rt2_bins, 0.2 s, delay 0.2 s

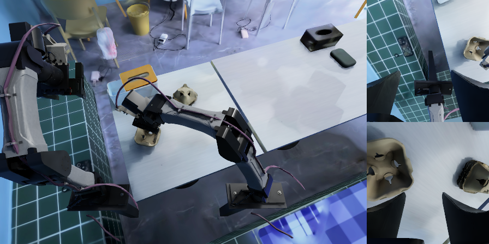R 286 92 112, 47 20 -86, 85 -37 38, 62. L 270 357 309, 44 1 -90, 4 -100 0, 87. Camera -142 -7 858, 49 -2 -87, -1 -100 1

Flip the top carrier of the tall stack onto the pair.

0 146 117 129 135 135 121 39 128 128 128 128 128 128 0
